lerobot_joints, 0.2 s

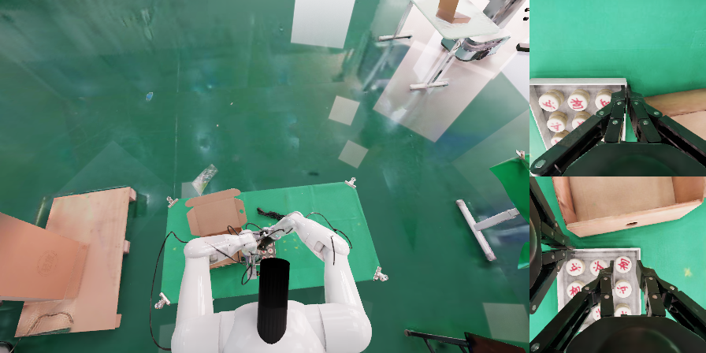R joints 88 -80 -67 59 -109 -65 38, 389 43 47, 2 42 -91, 100 -1 2, 31. L joints -96 81 96 -79 115 76 16, 300 74 19, -3 1 -100, 0 100 1, 2. Camera 55 0 1442, 48 -2 -88, -7 -100 -2
{"right_j1.pos": 87.7, "right_j2.pos": -79.9, "right_j3.pos": -67.0, "right_j4.pos": 58.5, "right_j5.pos": -109.4, "right_j6.pos": -65.1, "right_j7.pos": 38.3, "right_grip.pos": 31, "left_j1.pos": -95.6, "left_j2.pos": 81.1, "left_j3.pos": 96.4, "left_j4.pos": -78.6, "left_j5.pos": 115.0, "left_j6.pos": 75.9, "left_j7.pos": 16.1, "left_grip.pos": 2}

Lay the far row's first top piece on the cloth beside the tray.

{"right_j1.pos": 87.1, "right_j2.pos": -81.0, "right_j3.pos": -67.1, "right_j4.pos": 56.6, "right_j5.pos": -109.5, "right_j6.pos": -64.1, "right_j7.pos": 37.1, "right_grip.pos": 30, "left_j1.pos": -95.6, "left_j2.pos": 81.1, "left_j3.pos": 96.4, "left_j4.pos": -78.6, "left_j5.pos": 115.0, "left_j6.pos": 75.9, "left_j7.pos": 16.1, "left_grip.pos": 0}
